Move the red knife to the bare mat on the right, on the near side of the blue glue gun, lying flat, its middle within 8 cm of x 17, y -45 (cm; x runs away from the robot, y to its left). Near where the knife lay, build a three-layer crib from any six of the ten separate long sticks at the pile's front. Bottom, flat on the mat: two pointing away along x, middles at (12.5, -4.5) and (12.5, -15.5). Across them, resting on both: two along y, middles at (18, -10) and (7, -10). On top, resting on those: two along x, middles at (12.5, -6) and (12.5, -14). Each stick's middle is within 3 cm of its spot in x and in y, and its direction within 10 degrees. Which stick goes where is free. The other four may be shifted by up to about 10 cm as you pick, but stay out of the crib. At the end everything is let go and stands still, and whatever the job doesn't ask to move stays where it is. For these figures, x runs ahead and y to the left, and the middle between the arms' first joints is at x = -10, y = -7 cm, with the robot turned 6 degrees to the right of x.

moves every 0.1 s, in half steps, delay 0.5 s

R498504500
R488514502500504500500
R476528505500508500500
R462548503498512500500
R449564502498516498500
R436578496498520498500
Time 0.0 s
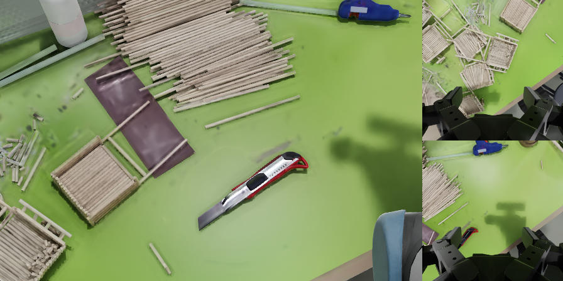C565 R565623357498600500596502472085 L424624289498600497596501472085

R426588488498522498500
R420596477498524498500
R418604465498526498500
R416608453498528498500
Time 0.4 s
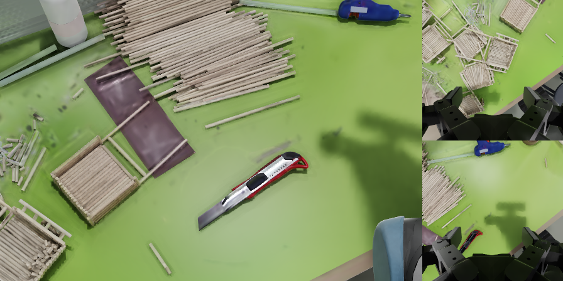C565 R561627358498600500594502467085 L424624289498600497596501472085

R417610440498528498500
R419610430498528498500
R428608420498528498500
R439602414498528498500
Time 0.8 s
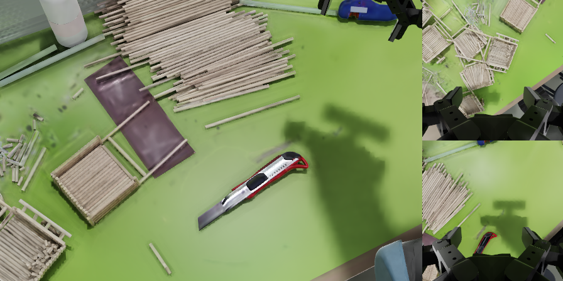C565 R550640357498600500590501456085 L424624289498600497596501472085

R448594410498526498500
R458586410500524498500
R469576412500522498500
R481566420500518498500
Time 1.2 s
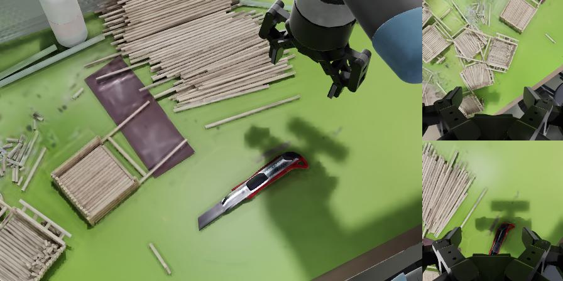C565 R533661346499600500579501439085 L424624289498600497596501472085

R487552433498516498500
R494540448498512498500
R498526466498508498500
R503516481
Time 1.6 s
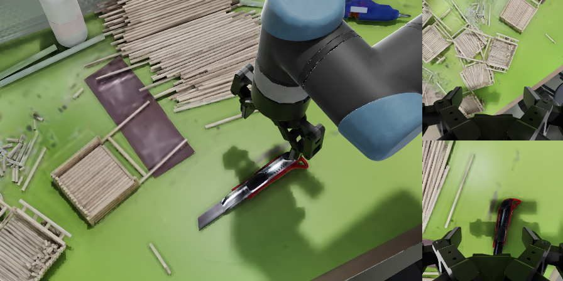C565 R523676332499600500568501427085 L424624289498600497596501472085

R504508491
R505506493
R505506493
R505506493
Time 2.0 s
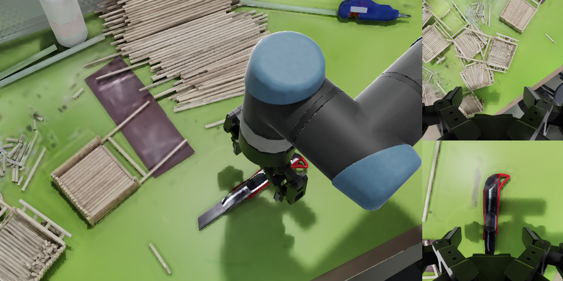C565 R520684321499600500561501421085 L424624289498600497596501472085

R505506493
R503504495
hold
hold
hold
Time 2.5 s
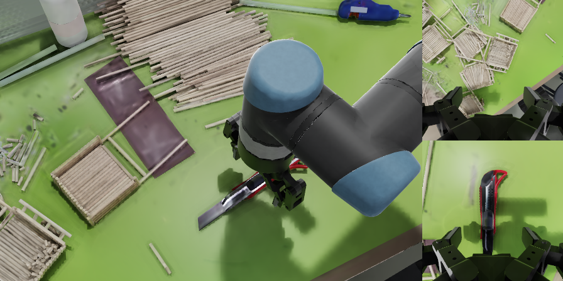C565 R520685320500600500560500420085 L424624289498600497596501472085

R502518508
R505552524500504500500
R508568529
R506546519
R503514506
hold
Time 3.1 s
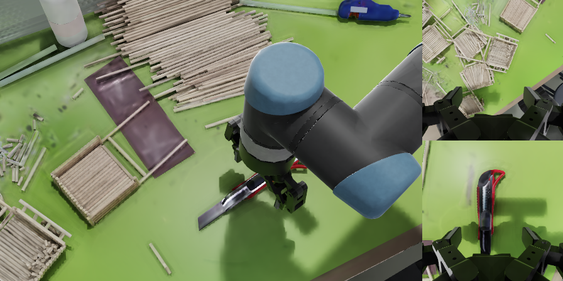C565 R520686320500600500560500420085 L424624289498600497596501472085

hold
hold
hold
R500500502500502500477
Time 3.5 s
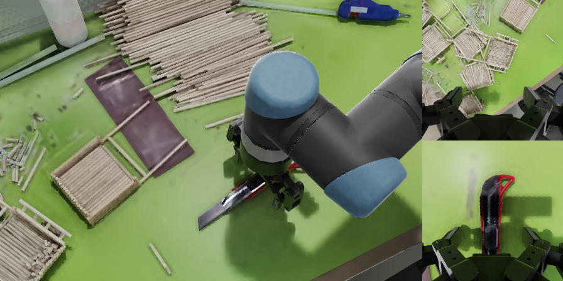C565 R521695323500600500559500419085 L424624289498600497596501472085

R500502502500502500477
R500504502500502500478
R498506502500500500493
R500508500
R500508500
R500506500
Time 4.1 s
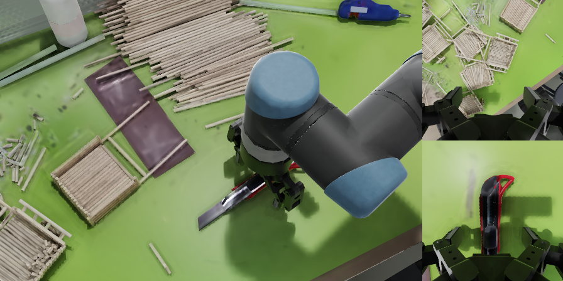C565 R521695323500600500559500419084 L424624289498600497596501472085

R500506500
R500508500
R500508500
R500500500
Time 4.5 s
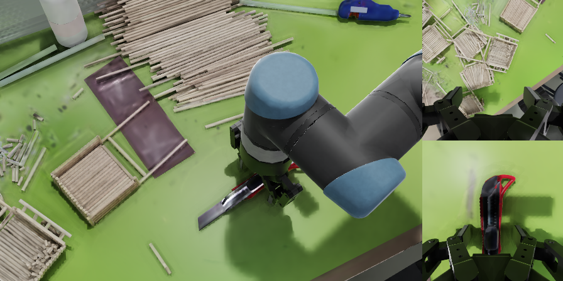C565 R521696323500600500559500419061 L424624289498600497596501472085

hold
R500504500
hold
hold
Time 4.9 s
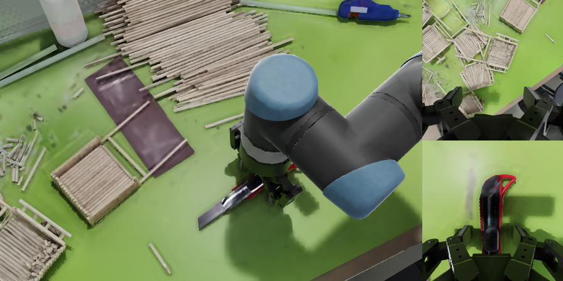C565 R521696323500600500559500419061 L424624289498600497596501472085

hold
R498492500500500500489
R498486500502500500489
R498486502502500502460
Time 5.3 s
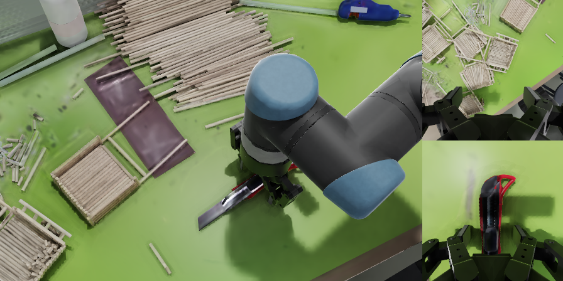C565 R521696323500600500559500419061 L424624289498600497596501472085

R498492502502500502460
R498496502500500500460
R500496500500500500467
R500498500500500500474
R498498500500500500474
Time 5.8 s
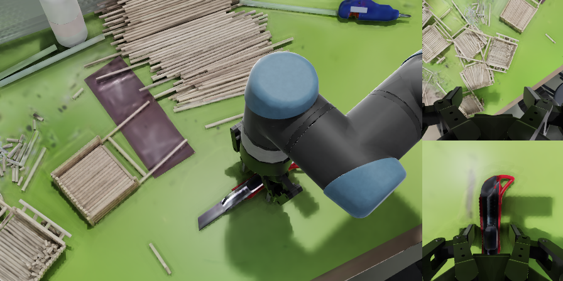C565 R521695323500600500558500419049 L424624289498600497596501472085

R498454500500500500474
R500410500
R500418502
R498464502
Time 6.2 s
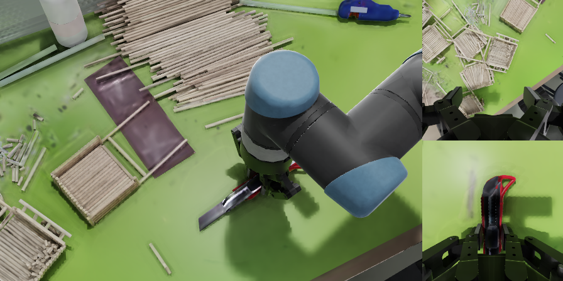C565 R521694323500600500558500419026 L424624289498600497596501472085

hold
hold
hold
hold
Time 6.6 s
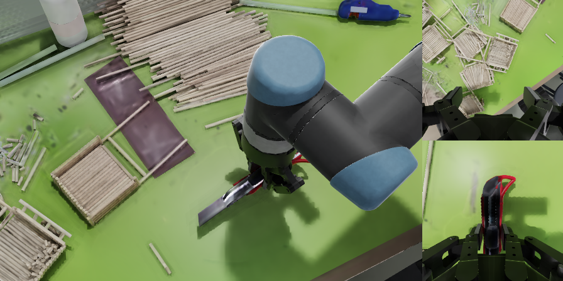C565 R521685323500600500558500419026 L424624289498600497596501472085

R506500509
R522502530
R548506560500502500490
R577512585500504500490
R604516598500506500490
R625518600500506500490
R640518595500506500490
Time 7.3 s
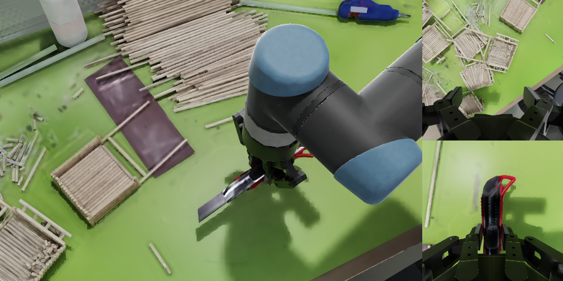C565 R522683324500600500559500419026 L424624289498600497596501472085

R650518581500506500490
R649516565500506500490
R639516547500506500490
R620514530498506500490
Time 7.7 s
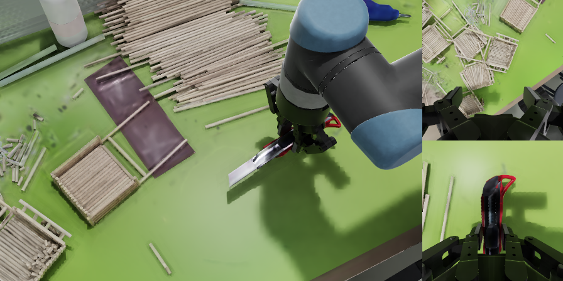C565 R536685339500600500557500418026 L424624289498600497596501472085

R595512516
R560506505
R526504499
R507502497
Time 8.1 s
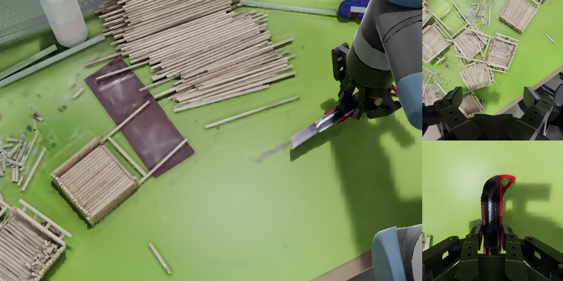C565 R562688354500600500554500416026 L424624289498600497596501472085

R499502496
R499502496
R499502496
R499502496
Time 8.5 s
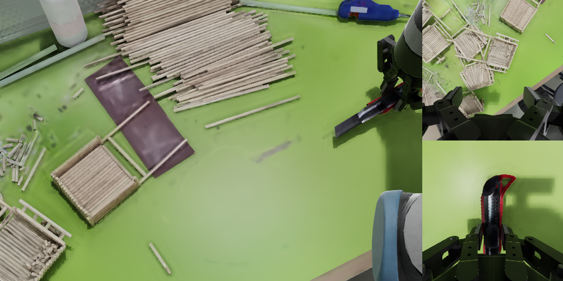C565 R577690358500600500552500414026 L424624289498600497596501472085

hold
R500512498
R500522498
R500530500
R500520500
R500510500
R500504498
R500504498500500500516
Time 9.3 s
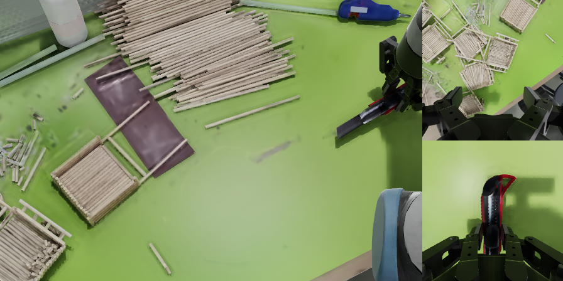C565 R578691357500600500552500414026 L424624289498600497596501472085

R500502498500500500516
R500476500500500500516
R500452500500500500510
R500440502502500500477
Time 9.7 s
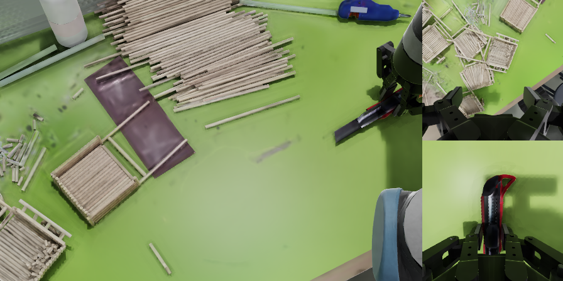C565 R578694357500600500552500414026 L424624289498600497596501472085

R500448502502502500477
R501470504502500500477
R501486506500500500491
R501498504
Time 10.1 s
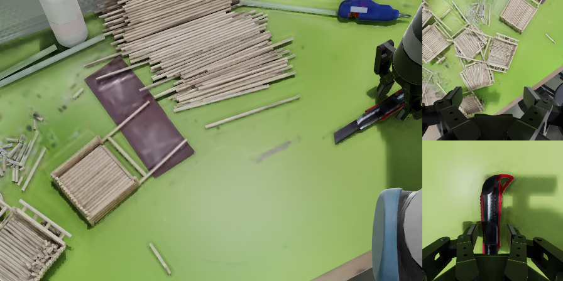C565 R578692357500600499552500414042 L424624289498600497596501472085

R501496504
R501496504
R501498504
hold
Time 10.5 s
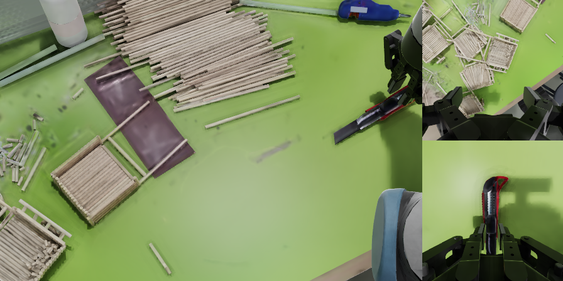C565 R578684357500600500551500414019 L424624289498600497596501472085

hold
R494498503
R481498508500502500500
R460498514500506500500
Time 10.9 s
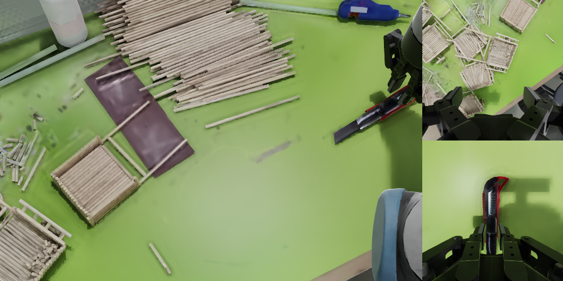C565 R578684357500600499552500414019 L424624289498600497596501472085

R434500519500508500500
R412502521500508500500
R392506521500508500500
R376508513500510500500
R363512506500512500500
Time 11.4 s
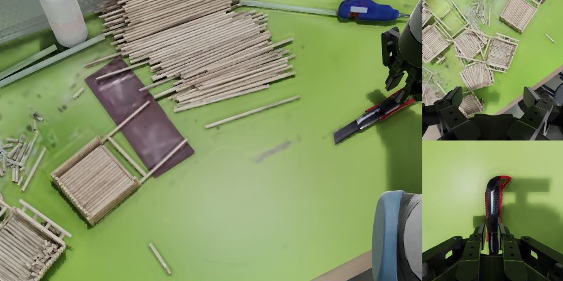C565 R576684358500600500551500414019 L424624289498600497596501472085

R356516493500512500500
R356520483500512500500
R360522472500510500500
R373522465500510500500
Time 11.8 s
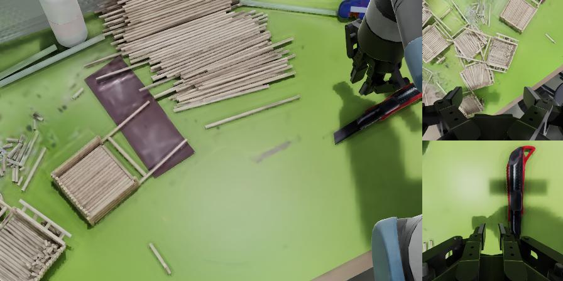C565 R563684361500600500547500412019 L424624289498600497596501472085

R391522464500508500500
R416518467
R447512478
R475506488
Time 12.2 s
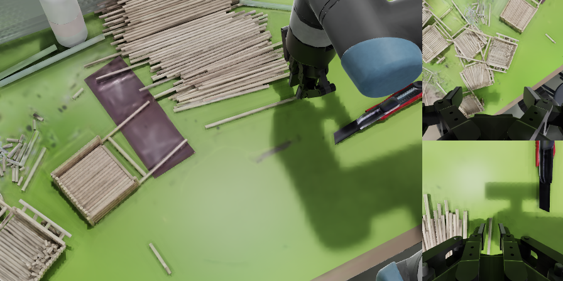C565 R538687361500600500540500408019 L424624289498600497596501472085

R493504497
hold
hold
hold
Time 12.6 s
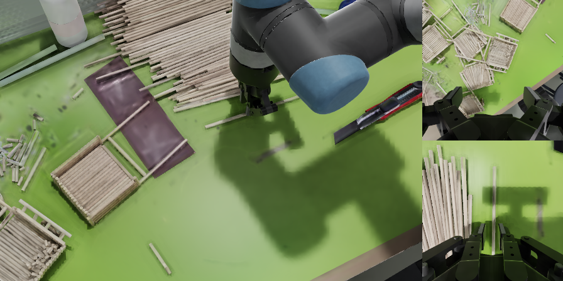C565 R518690355500600500535500406019 L424624289498600497596501472085

hold
R511504502
R521508504
R530510507500502500500
R523508506
R515510503
R506514501
R504514497
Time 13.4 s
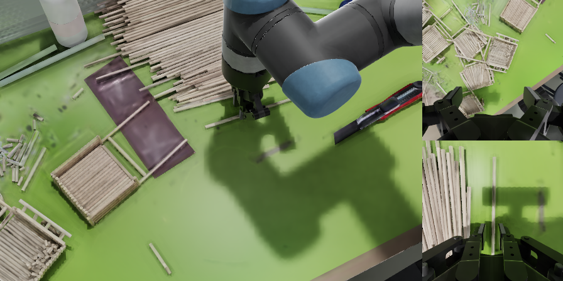C565 R515691354500600500535500406019 L424624289498600497596501472085

R504512497
R506506497
R506504497
R506502497
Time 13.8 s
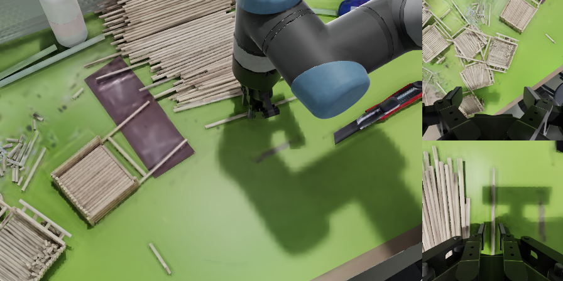C565 R519693355500600500534500406019 L424624289498600497596501472085

R504502497
R504502497
hold
R502500498500500498481
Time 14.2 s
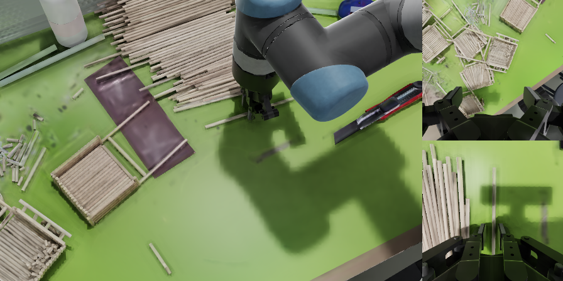C565 R519694355499600500534500406019 L424624289498600497596501472085

R502500500500500500481
R500498500500500500482
hold
R498464500
R498428500
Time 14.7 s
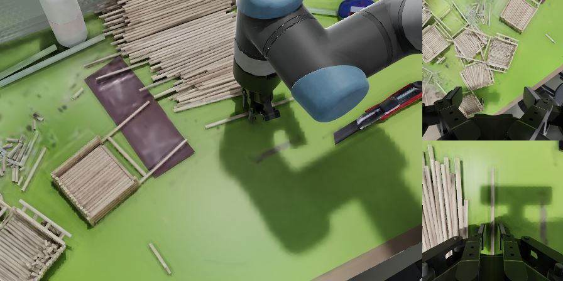C565 R519695355500600500534500406018 L424624289498600497596501472085

R498434500
R498468500
hold
hold
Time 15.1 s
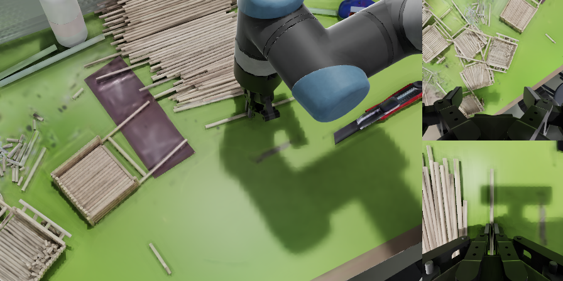C565 R520694355500600499534500406004 L424624289498600497596501472085

hold
R495500497500496500496
R488500488500486500496
R478502472500470500496
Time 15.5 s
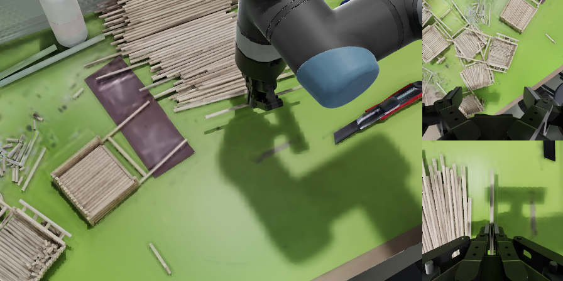C565 R519686354500600500534500406004 L424624289498600497596501472085

R467504453500454500496
R457506437500440500496
R452506422500430500496
R452508409500422500496
R455510401500414500496
R455510395500410500496
R461510389500406498496
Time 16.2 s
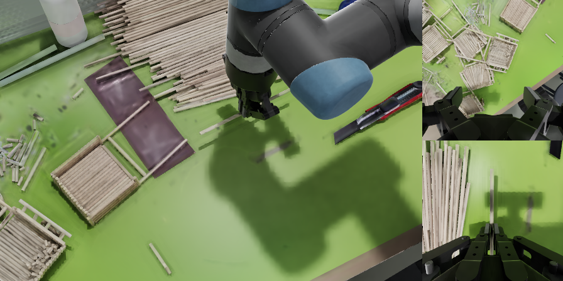C565 R515686349500600500552500415004 L424624289498600497596501472085

R464510387500408498496
R473510389500410498496
R480512394500416500496
R486510403500422500496
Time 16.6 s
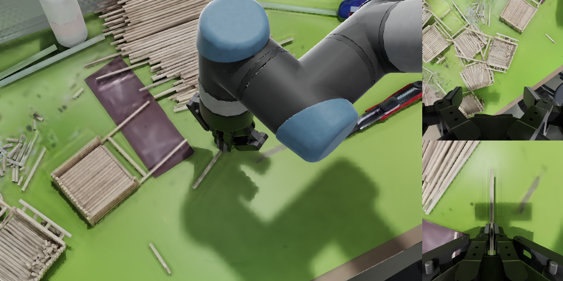C565 R506687333500600500586500449004 L424624289498600497596501472085

R492510414500430500496
R494508428500442498496
R500508445500458498496
R500504465500474500496
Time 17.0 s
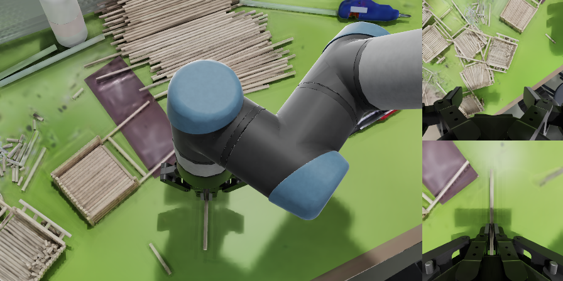C565 R500688316500600500600500497004 L424624289498600497596501472085

R501504484500488500496
R501502494
R504502497
hold
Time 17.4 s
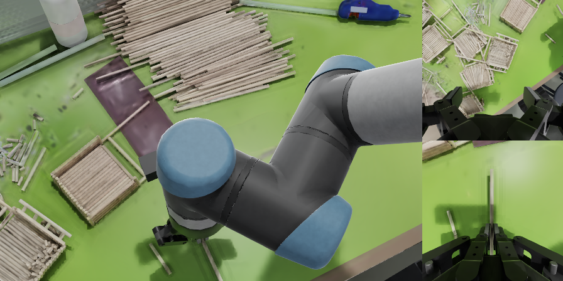C565 R498689299500600500590500544004 L424624289498600497596501472085

hold
hold
R500512500
R500520500
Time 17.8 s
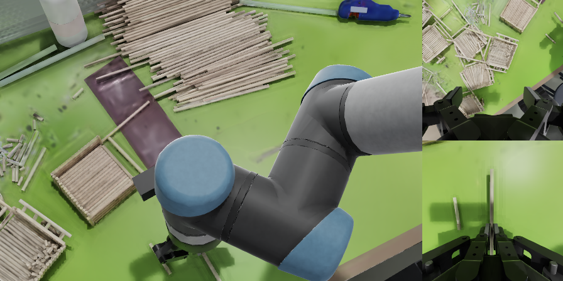C565 R498690296500600500586500551004 L424624289498600497596501472085

R502526500
R502522500
R502516500
R502510500
R502506500498500500514
R502506500498500500512
R502492500500500498526
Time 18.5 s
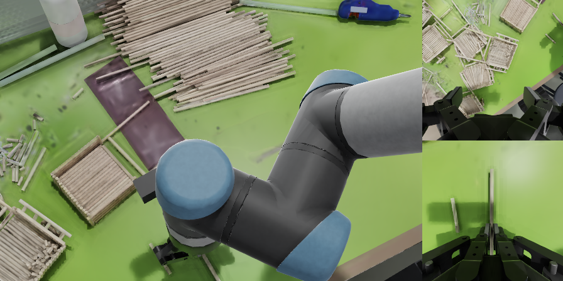C565 R498693296500600500586500551004 L424624289498600497596501472085

R504480499500500498515
R502460500500500500540
R500450500500500500532
R496462503500500500530
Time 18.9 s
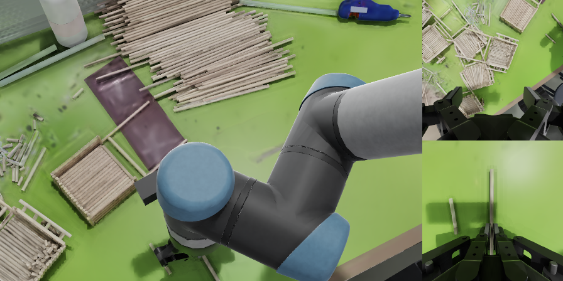C565 R498694296500600500586500551010 L424624289498600497596501472085

R496482503500500500517
R496498503500500502505
hold
hold
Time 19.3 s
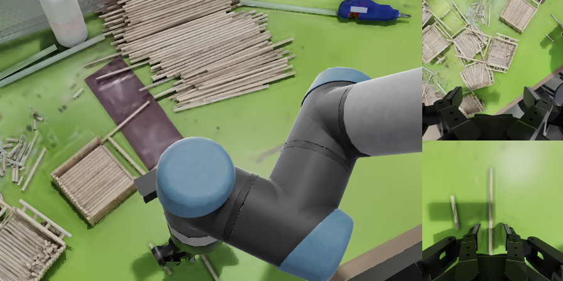C565 R498690296500600500586500552038 L424624289498600497596501472085

hold
R501500504500504500500
R499500515500514500500
R498502531500528500500
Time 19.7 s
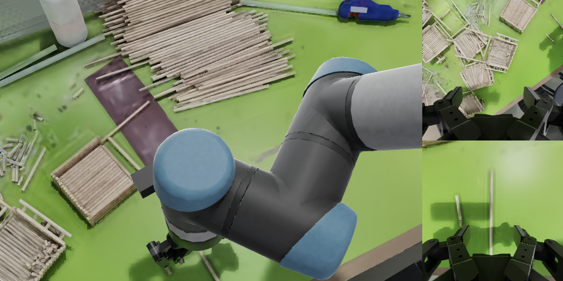C565 R498686296500600500586500552061 L424624289498600497596501472085

R497504547500542500500
R500506563500554500500
R500506575500564500500
R502506587500572500500
R504508595500580500500
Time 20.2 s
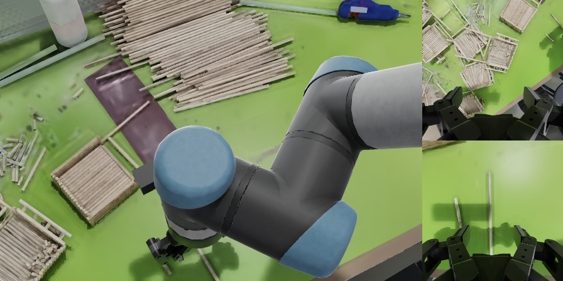C565 R498686297500600500587500549062 L424624289498600497596501472085

R509510600500584500500
R516510603500588500500
R520510604500588500500
R524510603500588500500
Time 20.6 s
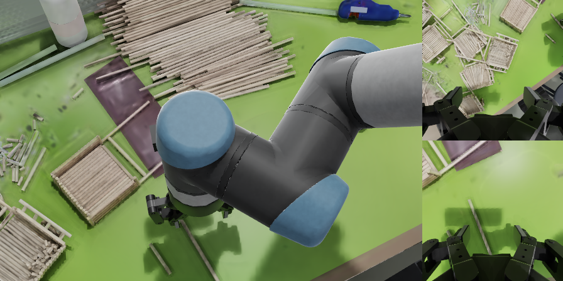C565 R498687308500600500599500515062 L424624289498600497596501472085

R527510599500584500500
R530510592500580500500
R530510584500572500500
R528510572500562500500
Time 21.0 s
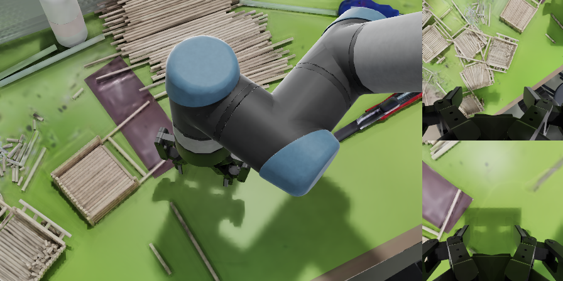C565 R500689326500600500593500463062 L424624289498600497596501472085

R524508561500552500500
R519506545500538500500
R512504530500524500500
R505502515500510500500
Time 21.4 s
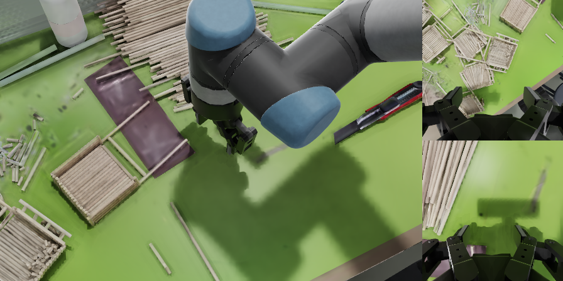C565 R505690343500600500563500422062 L424624289498600497596501472085

R499502506
hold
hold
hold
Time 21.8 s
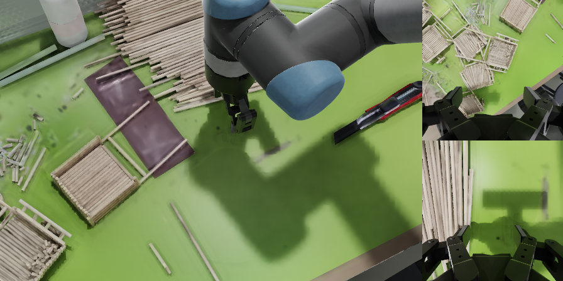C565 R510691353500600500536500407062 L424624289498600497596501472085

hold
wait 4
R513504502
R523508506
R532510506500498500500
